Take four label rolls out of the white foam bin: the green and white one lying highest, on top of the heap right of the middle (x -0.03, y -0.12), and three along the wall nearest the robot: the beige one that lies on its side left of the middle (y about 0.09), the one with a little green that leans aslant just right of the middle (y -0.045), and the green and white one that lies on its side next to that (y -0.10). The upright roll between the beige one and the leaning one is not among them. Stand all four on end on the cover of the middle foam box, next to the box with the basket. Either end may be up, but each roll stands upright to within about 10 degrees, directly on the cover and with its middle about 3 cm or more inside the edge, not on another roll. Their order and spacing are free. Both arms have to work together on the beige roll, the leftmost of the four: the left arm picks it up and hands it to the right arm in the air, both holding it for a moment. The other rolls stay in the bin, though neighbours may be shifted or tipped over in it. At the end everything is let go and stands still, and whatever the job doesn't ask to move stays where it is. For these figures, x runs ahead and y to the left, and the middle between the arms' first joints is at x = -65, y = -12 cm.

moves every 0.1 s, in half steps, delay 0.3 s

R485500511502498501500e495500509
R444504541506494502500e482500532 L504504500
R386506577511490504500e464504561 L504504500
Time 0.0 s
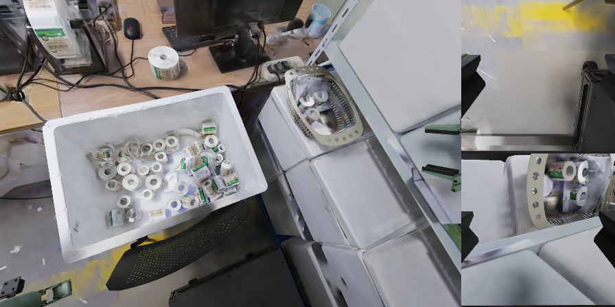C567 R621584291479584551471445579077e623484179 L417662212500600497594501535076e401638171

R325520601514486508500e446510587
R279538605514484514500e433520609 L503502499
R246566590511486523500e425536626
R227592568503492531500e421554637
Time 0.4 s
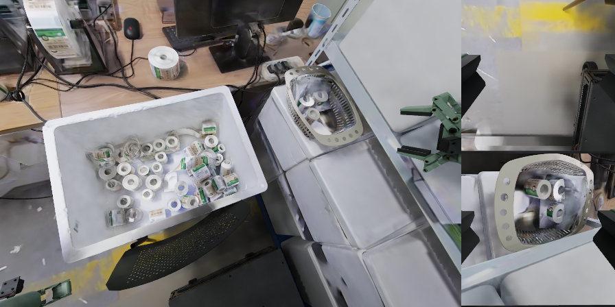C567 R603584304474579556468439572076e617485187 L417662212500600497594501535076e401638170

R233610541495502537500e423570636
R257630511486512537500e427586633
R297636490478522536500e436596619
R342636477474528531500e445600606
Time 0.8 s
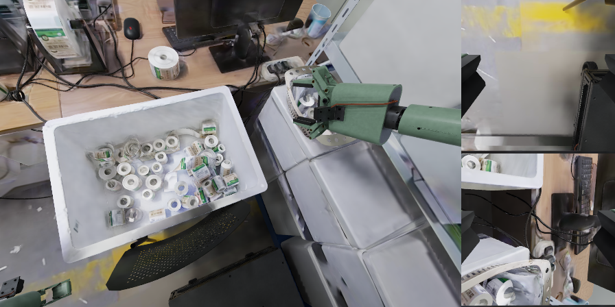C567 R547598322455568558475428565076e602494213 L417662212500600497594501535076e401638170

R384632467467532526500e457598586
R422616464470528518500e468586567
R454590468474524512500e480566548
R477552481483514504500e489538528
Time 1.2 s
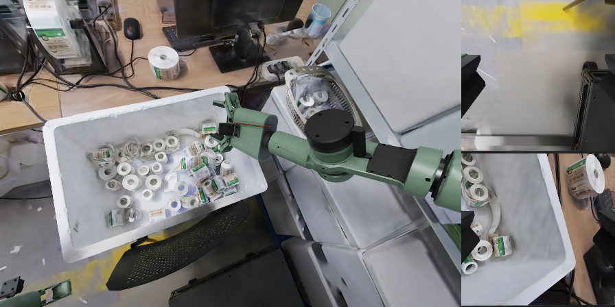C567 R505625320448564556504436577076e589513236 L417662212500600497594501535076e401638170

R493522491493506502500e498516512
R501506496
hold
hold
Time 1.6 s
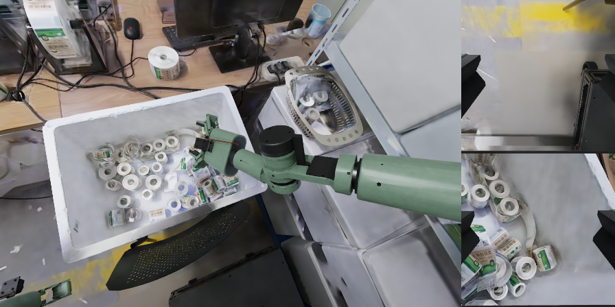C567 R496641315451569553520449584076e584525246 L417662212500600497594501535076e401638170

hold
R493506495497502503500e502506507
R481526482490506505500e497524518
R466552466483512506500e492546531
R457574454474518507500e491570541
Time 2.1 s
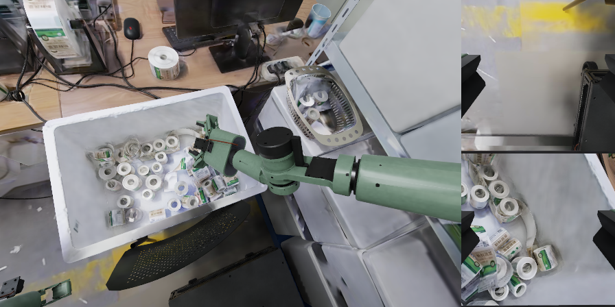C567 R496641315451569553521450584076e584527246 L417662212500600497594501535076e401638170

R458588448467526507500e492588548
R465602440459534508500e494606551
R481608437451538505500e497616548
R499612435446542501500e503624542
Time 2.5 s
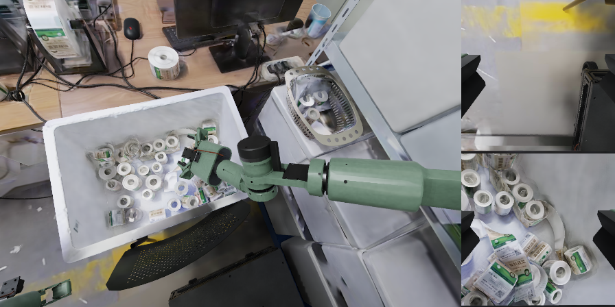C567 R488653307453574548532464588076e583538253 L417662212500600497594501535076e401638170

R516614434444546496500e507626533
R535612436441546493500e511624523
R544604435441542491500e515614516
R549592439446538490500e516602508
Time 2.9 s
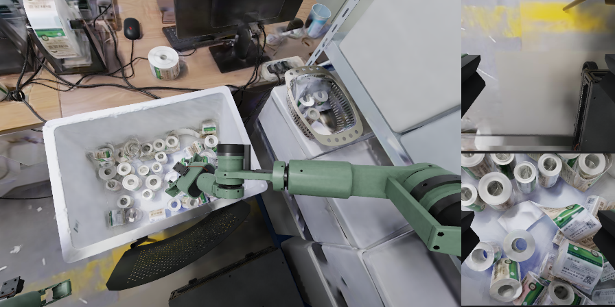C567 R485676294464588531558496581076e582562262 L417662212500600497594501535076e401638170

R547576443454532491500e516582504
R538554456467524492500e513560500
R522530474481514495500e507536498
R508510490492504499500e504512501
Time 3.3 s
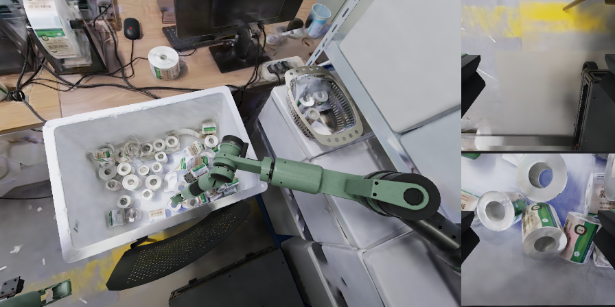C567 R494696280475597501580520556076e585585265 L417662212500600497594501535076e401638170

hold
hold
hold
hold
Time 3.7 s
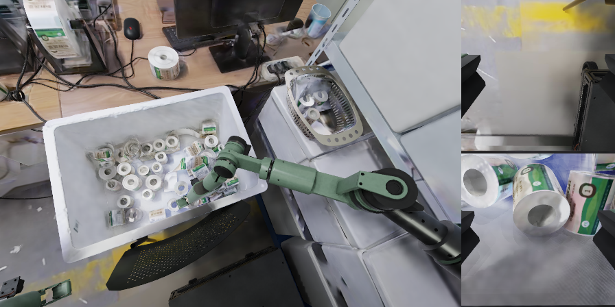C567 R498702275478597490585524546076e586592265 L417662212500600497594501535076e401638170

R500508500500500500485
R502516501499500502485
R502516501499500502489
R501514498
R501510498499502502500
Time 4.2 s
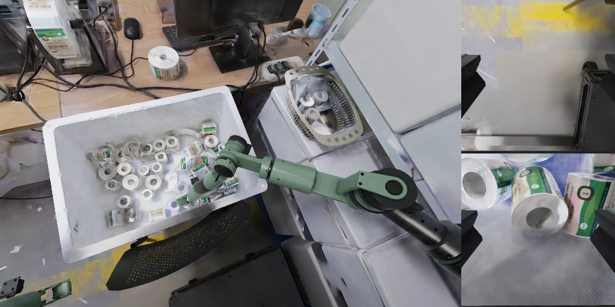C567 R498703276477597490585525546067e587593265 L417662212500600497594501535076e401638170

R499510497
R498510499
R499510502
R496508499
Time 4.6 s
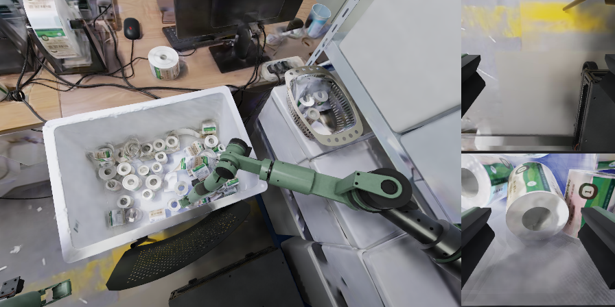C567 R498706275476597490585526545060e587595265 L417662212500600497594501535076e401638170

R497508497
R499506497
R498506499
R498506499
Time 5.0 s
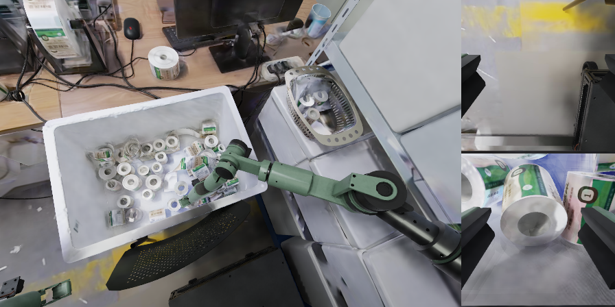C567 R498708275476597490586526545060e587596264 L417662212500600497594501535076e401638170

R499506497
R498504499
R498504499
R498504499
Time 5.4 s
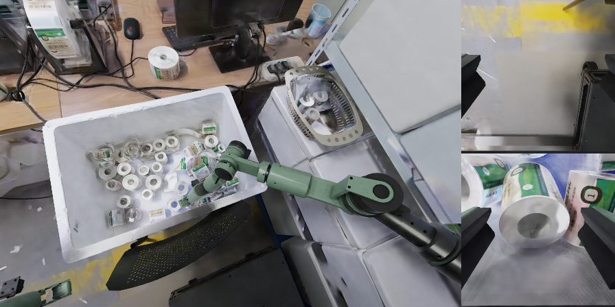C567 R498709275476597490586526545060e586597263 L417662212500600497594501535076e401638170

R499504497
R498504499
R500506500
R499506497e503514499
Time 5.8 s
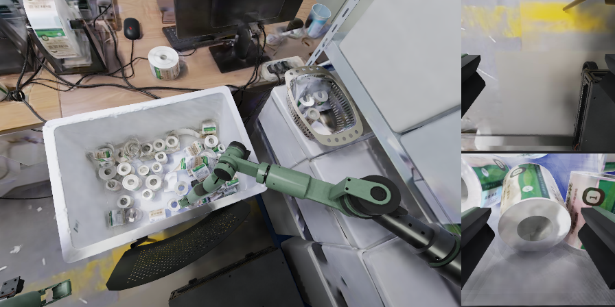C567 R498710275476597490586526545060e585598262 L417662212500600497594501535076e401638170

R498504499
R500504500
hold
hold
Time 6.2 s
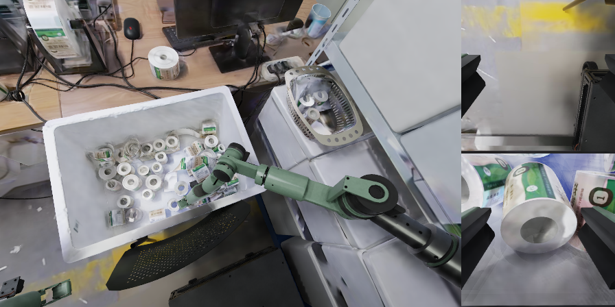C567 R497711275476596490585526545060e585600262 L417662212500600497594501535076e401638170

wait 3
R500500500500500500479
R500500500500500500479
R500500500500500500485
R500502500500500500488
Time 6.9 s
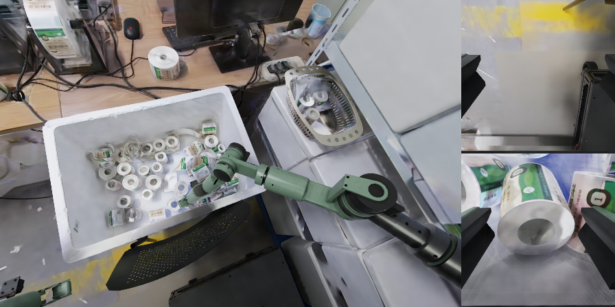C567 R497711275476596490585526545058e585600261 L417662212500600497594501535076e401638170

R500502500500498500488
R500500500500498500488
hold
hold
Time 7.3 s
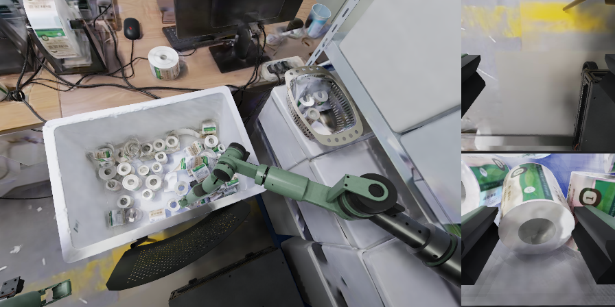C567 R497711275475596490585527545052e585600261 L417662212500600497594501535076e401638170

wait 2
R499492502
R500486504
R502462511
R506444517500500500491
R515420527505498498491
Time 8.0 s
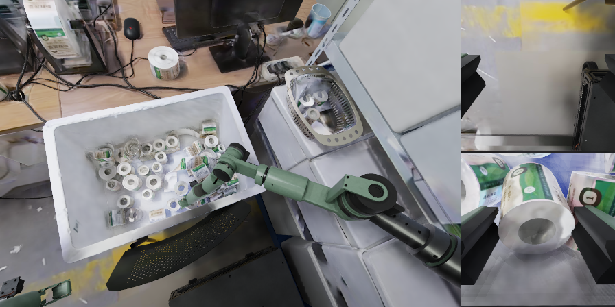C567 R497711275476596489585526546051e586599262 L417662212500600497594501535076e401638170

R525406531507494492491
R534402530514484486490
R539402527518480481490
R543404527519480477490
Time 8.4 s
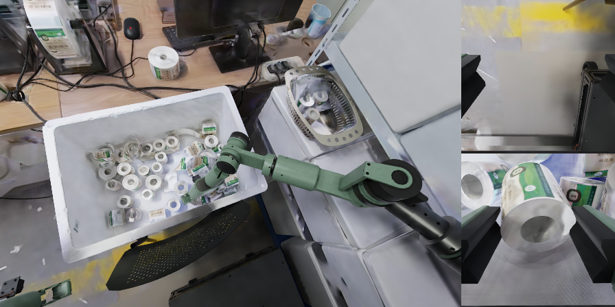C567 R500698278478597491585523547049e588590268 L417662212500600497594501535076e401638170

R545406523519480477490
R549406518519478479490
R551406519520478480490
R553408518520478480490
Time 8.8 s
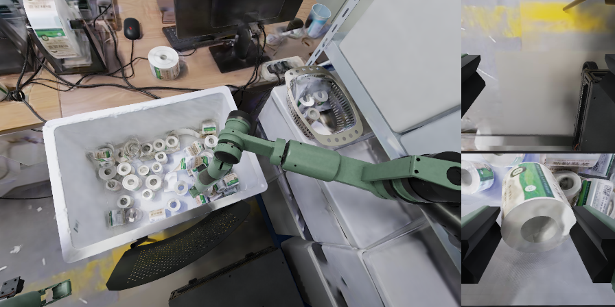C567 R509677284494600501580504560049e588574269 L417662212500600497594501535076e401638170

R554408516519478479490
R556410517519480477490
R556410517521480478490
R557410513520480480490
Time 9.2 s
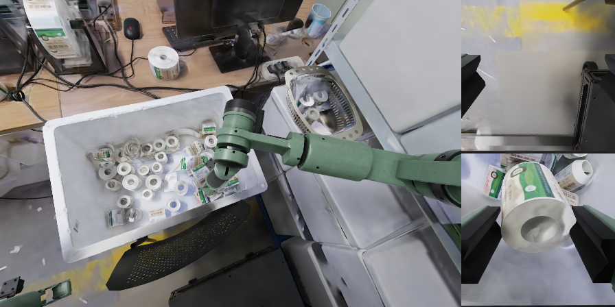C567 R521658287508598515567483572049e588558267 L417662212500600497594501535076e401638170

R559408514519478479490e520440493
R559410514519478479490e521444491
R559412514519480479490
R560412512519480477490
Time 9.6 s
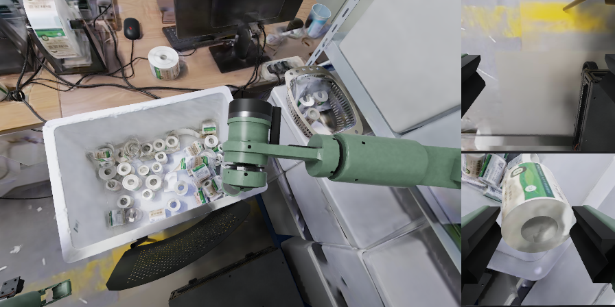C567 R533639291521592532550462578049e590543264 L417662212500600497594501535076e401638170

R560410512521480478490
R560412510520478480490
R560412510519478479490
R561412508519480477490
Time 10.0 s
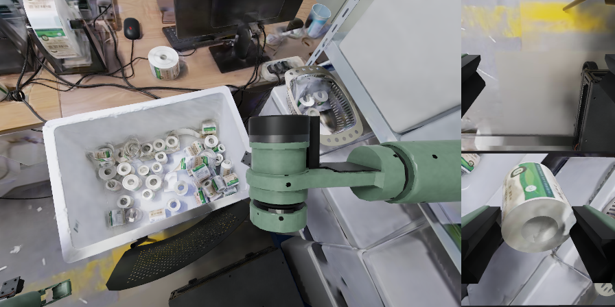C567 R547620293529582549529444577049e595530261 L417662212500600497594501535076e401638170

R563412509521480478490
R535448504511488489490
R507486503
R500500500
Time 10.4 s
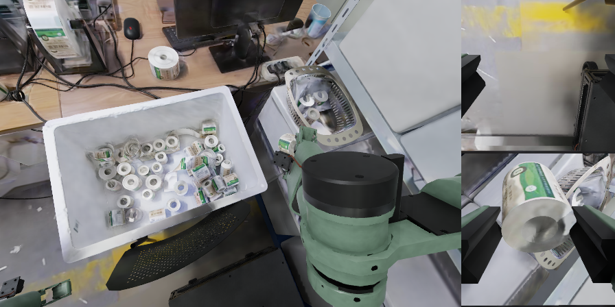C567 R560602295533569565506430571049e602518256 L417662212500600497594501535076e401638170

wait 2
R503506499499498497490e501498498
R512522496493492491490e504492495
R528544493485486484490e510484491
R548562490476484478490e514478486
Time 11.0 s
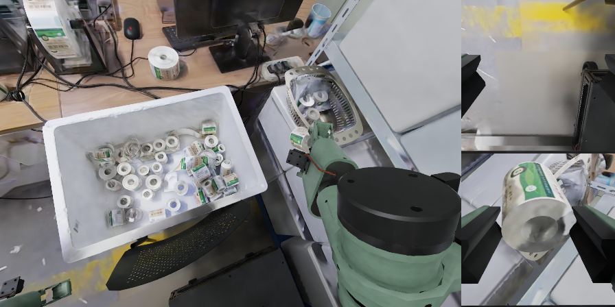C567 R563597296533566568502428569049e605513255 L417662212500600497594501535076e401638170

R568576485469482475490e517472483
R587582479466484477490e519468477
R603584470461488479490e521466474
R614576468461494483490e522464470
